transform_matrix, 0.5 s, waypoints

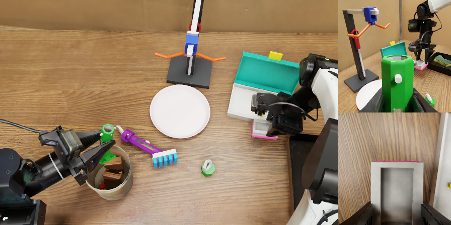R 356 -292 86, -6 28 -96, 98 -17 -11, 45. L 239 119 275, 56 -82 -4, -83 -56 -3, 24. Camera -2 -2 867, 46 -1 -89, 1 -100 1
right matrix: 0.197 0.978 -0.062 0.356 0.944 -0.172 0.281 -0.292 0.264 -0.114 -0.958 0.086; gripper: 0.045
left matrix: -0.004 -0.826 0.564 0.239 -0.046 -0.564 -0.825 0.119 0.999 -0.029 -0.036 0.275; gripper: 0.024

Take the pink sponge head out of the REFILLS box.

right matrix: -0.159 0.984 -0.078 0.353 0.906 0.177 0.385 -0.279 0.393 -0.009 -0.919 0.047; gripper: 0.000
left matrix: -0.004 -0.825 0.565 0.239 -0.048 -0.564 -0.824 0.119 0.999 -0.031 -0.037 0.275; gripper: 0.000
